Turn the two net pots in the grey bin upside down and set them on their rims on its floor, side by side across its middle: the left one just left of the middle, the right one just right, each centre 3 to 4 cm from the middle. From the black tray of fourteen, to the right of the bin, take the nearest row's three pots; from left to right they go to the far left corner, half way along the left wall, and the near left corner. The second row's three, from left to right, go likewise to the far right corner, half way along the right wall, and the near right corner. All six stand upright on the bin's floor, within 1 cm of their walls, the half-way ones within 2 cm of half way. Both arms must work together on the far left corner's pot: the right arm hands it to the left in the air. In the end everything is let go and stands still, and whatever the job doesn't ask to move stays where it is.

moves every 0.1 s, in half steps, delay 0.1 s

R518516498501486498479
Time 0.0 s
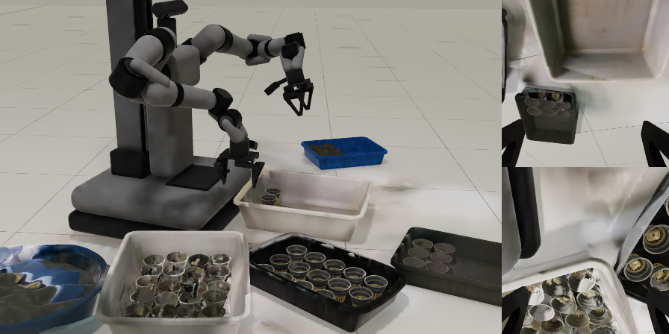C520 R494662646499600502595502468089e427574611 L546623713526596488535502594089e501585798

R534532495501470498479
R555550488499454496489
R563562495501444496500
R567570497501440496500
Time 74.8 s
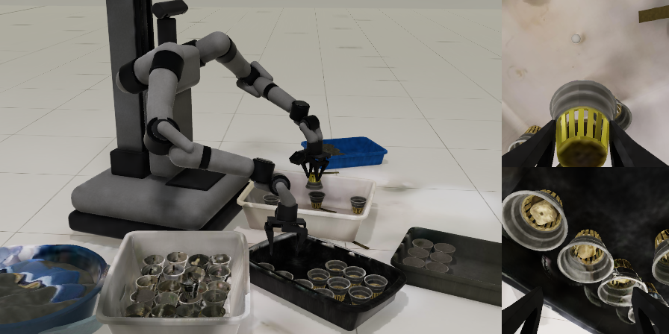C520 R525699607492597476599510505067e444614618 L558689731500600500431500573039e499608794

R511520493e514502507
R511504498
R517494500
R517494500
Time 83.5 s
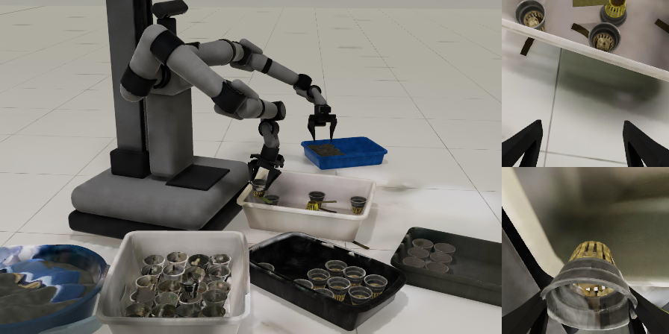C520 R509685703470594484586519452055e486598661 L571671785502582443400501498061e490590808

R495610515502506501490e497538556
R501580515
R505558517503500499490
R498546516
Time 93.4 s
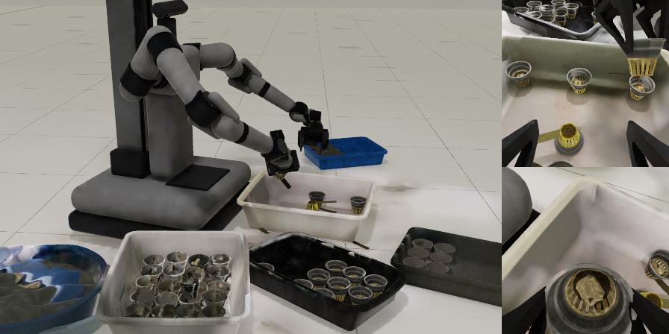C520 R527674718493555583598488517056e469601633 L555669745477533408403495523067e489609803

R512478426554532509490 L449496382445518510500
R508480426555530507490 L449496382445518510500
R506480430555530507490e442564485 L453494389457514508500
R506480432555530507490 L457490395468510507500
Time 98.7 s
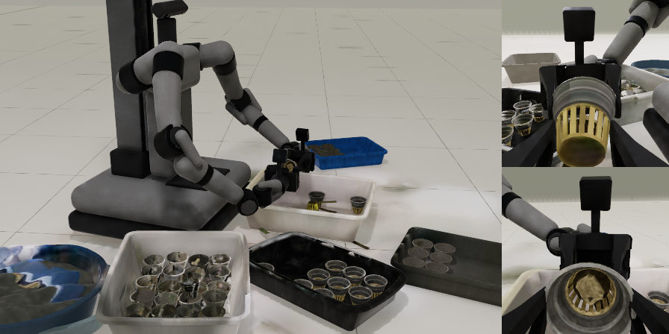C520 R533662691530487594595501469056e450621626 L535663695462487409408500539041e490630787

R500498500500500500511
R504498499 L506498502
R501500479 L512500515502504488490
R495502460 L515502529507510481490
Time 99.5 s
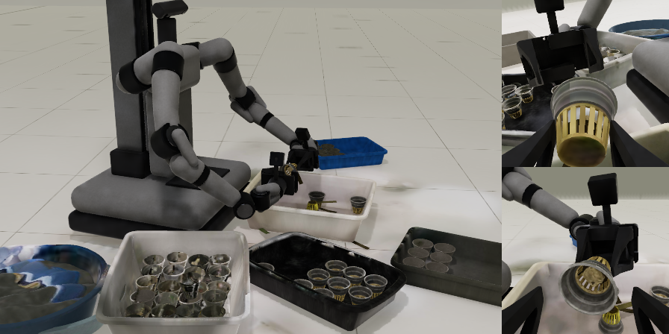C520 R529664684526490596596500474067e448618623 L536668701445510417418515556041e495627784

R494534404445494512500 L525510513519530447490e548458473
R497534397440492512500 L522510516521534448490
R495538396440492514500 L521510512521534448490
R494538398440492514500 L521512512520532450490
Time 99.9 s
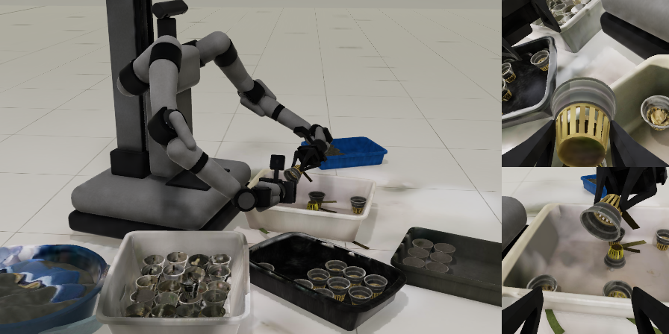C520 R525672668517527595598501482067e448606618 L540672704438543435442530576041e503620778

R494536400438490514500 L522512516518532449490e533450484
R496534399438490512500 L525512518518532449490e532444488
R498532399441492510500e508458496 L526508516521532448490
R498534399440492512500e510466502 L526508516521530448490
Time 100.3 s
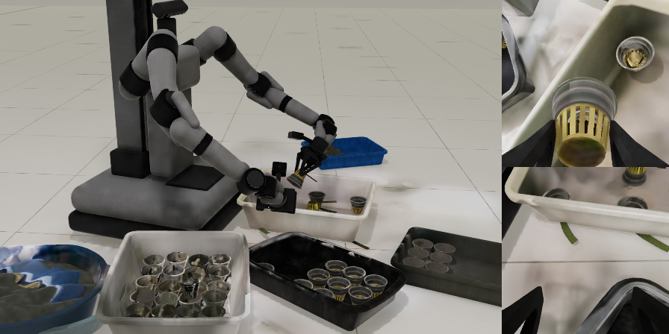C520 R521681649502566575599507491067e450594616 L543677707445572458472532591041e508613775

R497532403440490512500 L523508513518534449490
R497530409441488510500 L520514520520534452490e505472510
R502528413443488511500 L521514518520532452490e501474515
R502530413443488511500 L524508517520532450490
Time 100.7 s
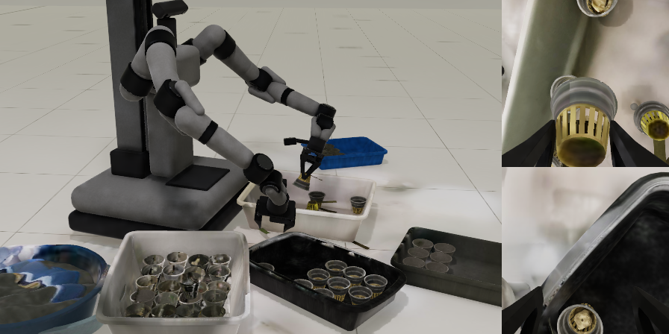C520 R518690629488591540599515495067e453589618 L547681710468593481505521598041e509610777

R498534416445488510500 L525518513520530452490
R496538422448488509500 L522532515519530454490
R500542458469492504500 L505550510511516476490
R503544492492498499500 L496550505502504494490
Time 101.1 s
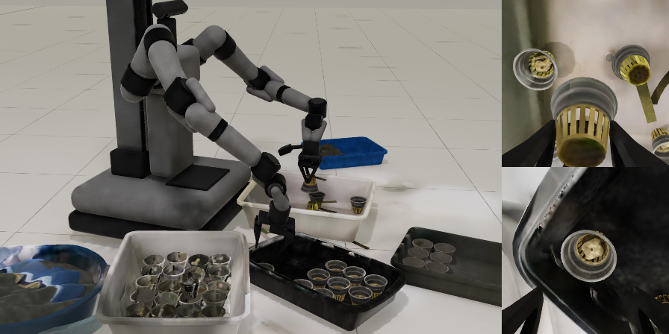C520 R514698612476597503597524497067e459589621 L551685713499600499530502595041e508610779

R507528505 L499528502
R505514504 L501508496
R512500502 L502498494
R515496501500500494500 L501496496
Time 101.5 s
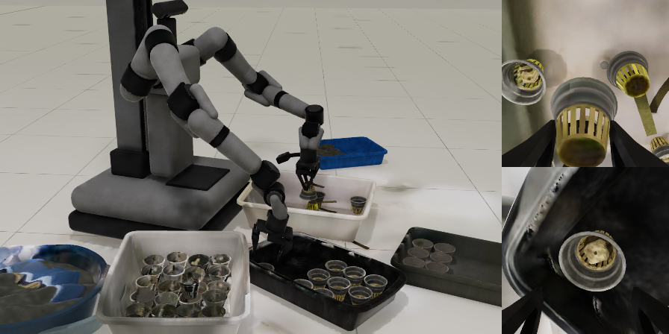C520 R513703612474597501597526497067e460592623 L551691714500600500530500595040e506613779

R515496501500500494500 L504494499
R513496500 L504494499
R511496498 L504496499
R511496498 L504496499
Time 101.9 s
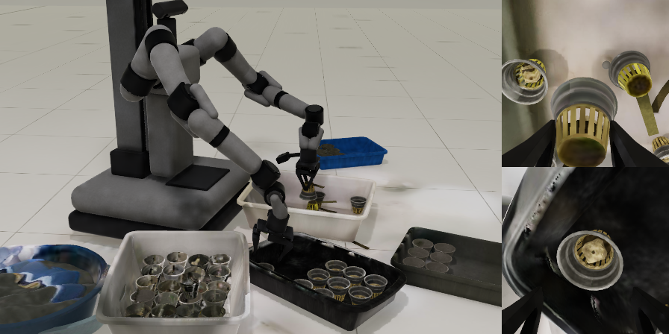C520 R513703611475597501597525496067e460592623 L551691714500600500530500595040e506614779

R513498500 L504496499
R513496500 L503496499
R511498500 L503496499
R511498500 L504496499
R511498500 L504496499
R511498500 L504494499
R511496500 L504494499
R507498498 L503496499
R506498500 L503496499
R504498499 L504496499
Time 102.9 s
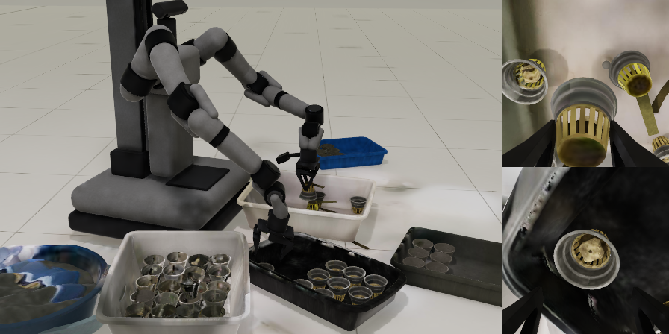C520 R514703611476597501597524496067e460592623 L551691714500600500530500595040e506614778

R504498499 L504496501
R504498499 L503496499
R506498500 L504496499
R506498500 L504496499
R504498499 L504494499
R504498499 L503494499
R504498499 L503496499
R504498499 L504496499
R500514500 L503514499
R494530498 L500532500
R490542498 L494562500
R484550503 L487584500
R491544507 L486582497
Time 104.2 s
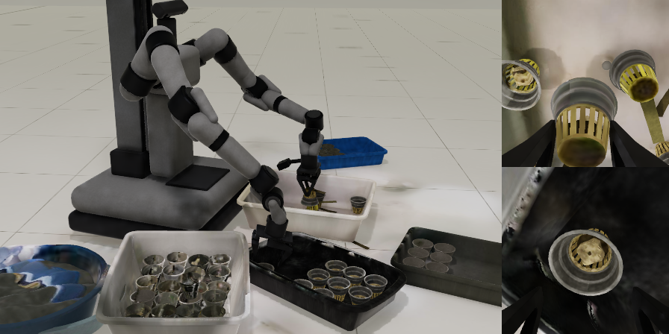C520 R512708610477597500597523496067e461595623 L552699714502600500530499595040e505618776

R497538508 L488568493
R496534505 L494548494
R492532504 L498536495
R492522504 L499518497
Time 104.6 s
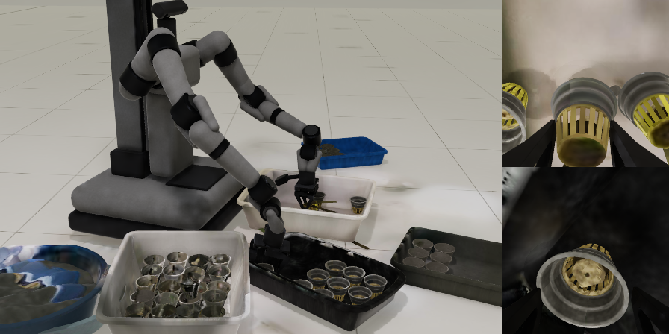C520 R511715611477597501597523497067e462600625 L551712714501600500530500595040e503625771

R496514501 L499506497
R498506499500502500460
R500504500500502500460
R499504502501500498460
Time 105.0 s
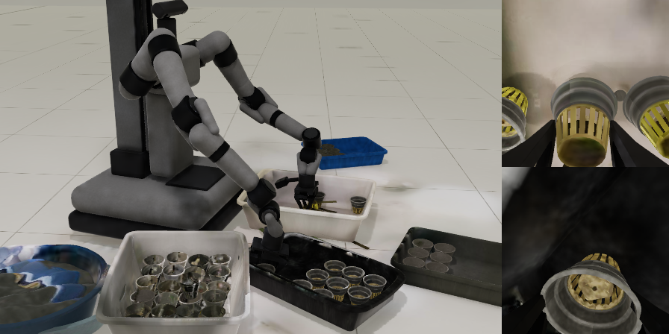C520 R511717611477597501597523497055e462601626 L550713713501600500530500595040e503626770

R499504502501500498460
R504484501501500498460
R508466501
R511436500
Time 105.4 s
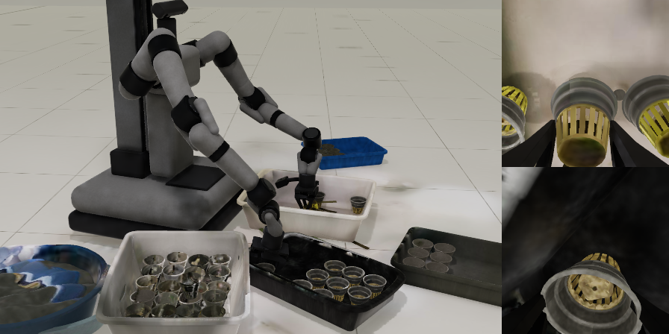C520 R511716612477597501597523498055e462600625 L551713713501600499530500595040e503626770

R512412490
R507402486
R500402487
R497424490
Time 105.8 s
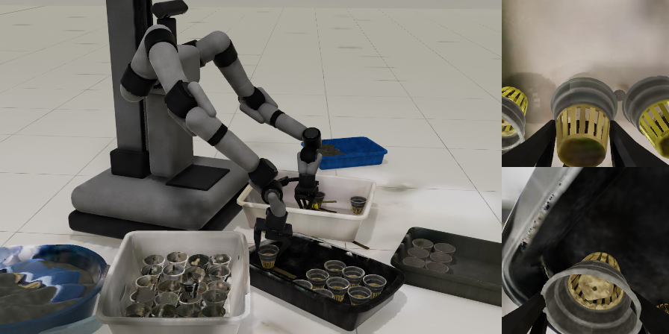C520 R513700613479598501598521498055e458589621 L550713713501600499530501595040e503626770

R499442491
R496472494
R494492498
R492502499
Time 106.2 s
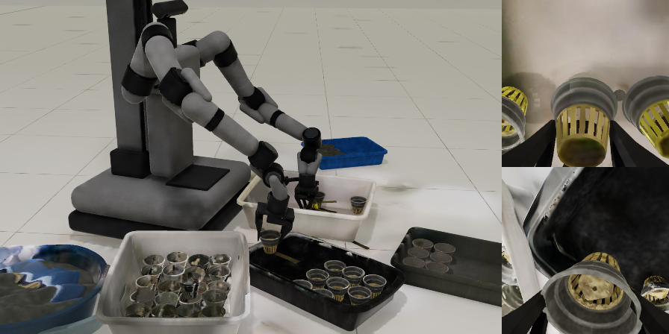C520 R514690611480598500598520498055e456582620 L550713713501600499530501595040e503626770

R494502500
R494502500
R494502500
R494502500
R494502500
R494500500
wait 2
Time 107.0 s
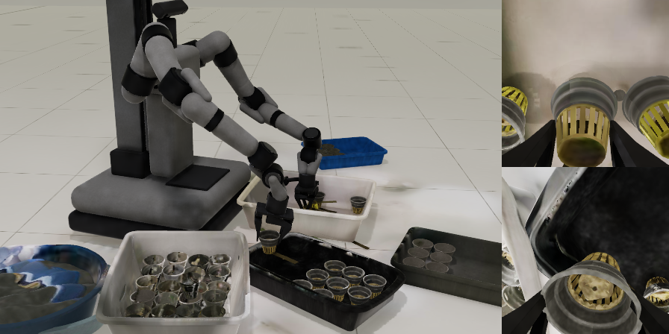C520 R514690611479598501598521497055e455582620 L550713713501600499530501595040e503626770

hold
hold
hold
hold
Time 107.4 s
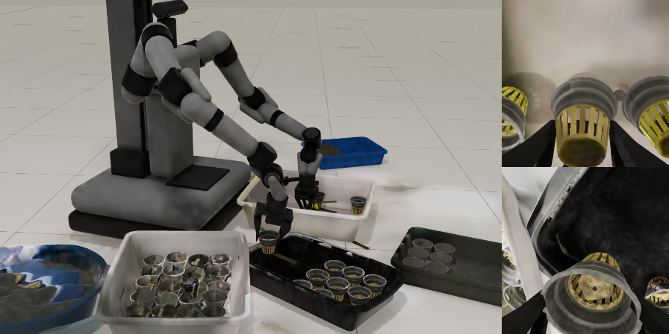C520 R513690611479598501598521497055e455582619 L550713713501600499530501595040e503626770

hold
L501508503
L501514504
L499514504
L498510499
L499504496
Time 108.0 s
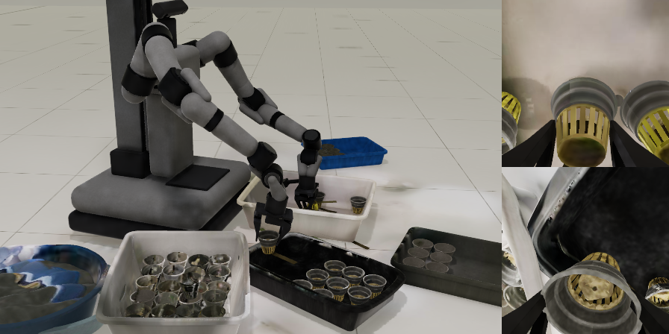C520 R513690611479598501598521497055e455582619 L551715714501600499530500595040e502626769

hold
R501486515 L500498500500500500522
R504472531502498501490 L500498500500500500522
R511466570504494499490 L500498500500500500521
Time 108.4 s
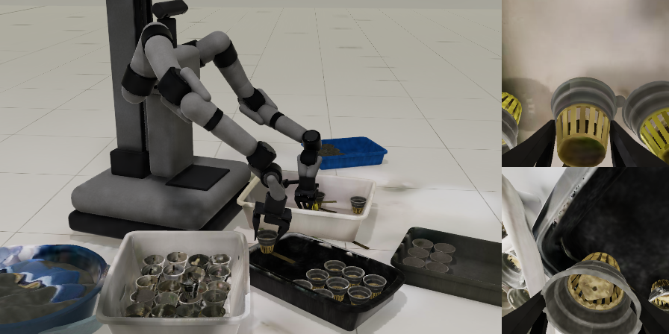C520 R512690612478598501598522497055e455581619 L551716714501600499530501595041e502627769

R518468596504494499490
R518480621506492500490 L500470500
R517490630506492500490 L499442497
R518496638507492498490 L505430510499492502500
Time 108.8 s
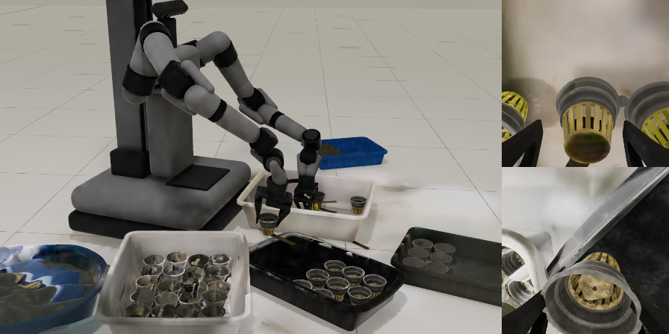C520 R514684632477597504597523500055e456577621 L550713713499600498530502595061e502626770

R522496638508492496490 L516436533499480504500
R521498635508492496490 L522452563495462509500
R520498637507490498490 L524462581491450514500
R518500638507490498490 L531464592493442514500
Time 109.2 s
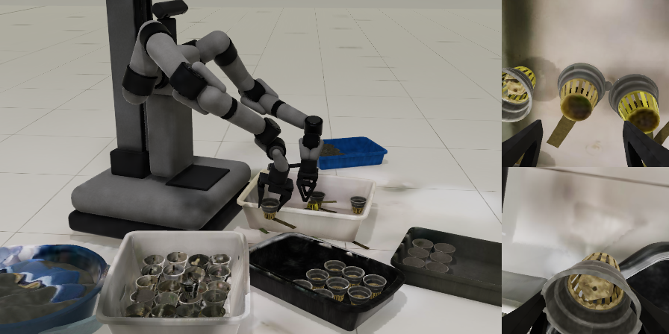C520 R516684657476597507597524505055e463580625 L551701718494600492512508599061e502619780

R518500643507492498490e546540538 L522468593492442516500
R516500644508492496490e546544542 L516470585489444517500
R518498643508490496490 L521468588489444517500
R517498642507490498490 L522466585489444517500
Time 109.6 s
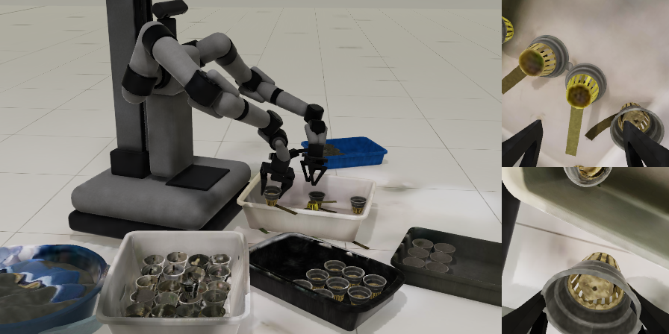C520 R518684683475596509597524509055e472586633 L556693735487597480471515595061e499612792

R518496643509492499490 L524468587489442517500
R518496638507494498490 L523470589491442518500
R516498638507492498490 L522470591491442518500
R514498643509492499490 L524466587489442517500
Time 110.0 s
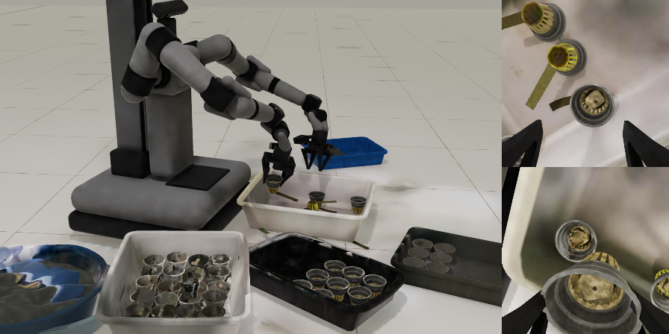C520 R520684709475596512596524515055e481593647 L560686750485593466435517574061e496603800

R516496644509492499490 L526466588489442517500
R515504641507492498490 L526466588489442517500
R515512640508492496490 L524466587489442517500
R512536632510492497490 L524468587491442518500
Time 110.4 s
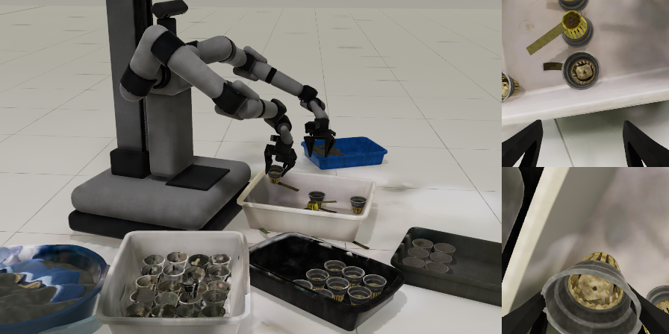C520 R523686734474595515595523519055e487600665 L565679766490587452410512541061e493595805

R508556624511490500490 L522470587491442518500
R500562581508492501490 L516474574492452516500
R497550550506494500490 L508482565492460516500
R501548532505496498490 L500494536496478511500
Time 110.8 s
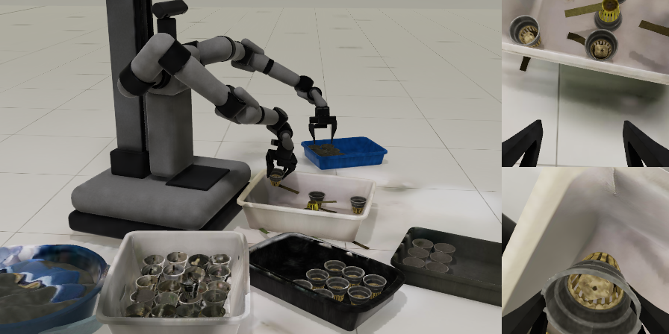C520 R524697753472594519594523524055e486608684 L572671781501582443400505505061e492589807

R504552525e484532545 L494504517500492506500
R500534523e487528531 L492508504
R498514523506498500490 L493508502
R502508513 L492506499
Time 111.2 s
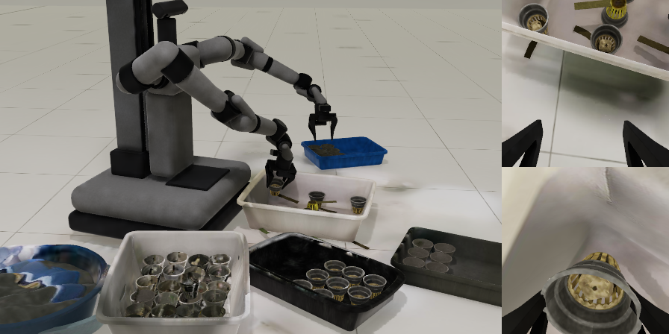C520 R524707755473594519594522526055e483613691 L572670785503582443400503499061e491588807

R505508508 L493506502
R504512508 L493506502
R505510510e494518506 L494506500
R505508510e492522504 L494506500
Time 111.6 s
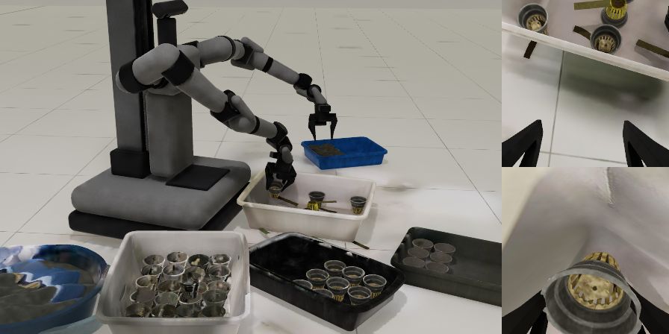C520 R524710755473594519594522527055e483613694 L572670785503582442400503499061e491588807

R498512512 L493506502
R497514503 L493506502
R501510504 L494506500
R507502511e493520502 L494506500
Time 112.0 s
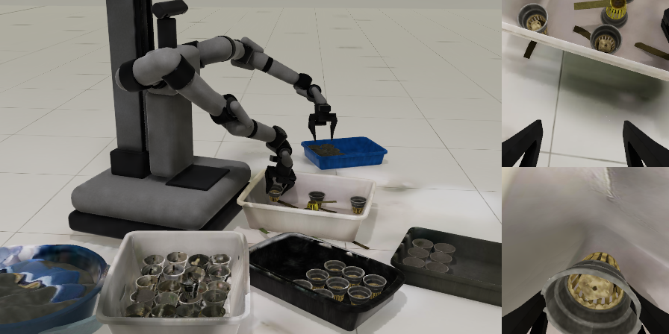C520 R524713754472594519594523526055e482616694 L572670785503582443400503499061e491588807

R506502513e491526497 L494506500
R499508508 L493506502
R492518497 L493506502
R497514501 L494506500
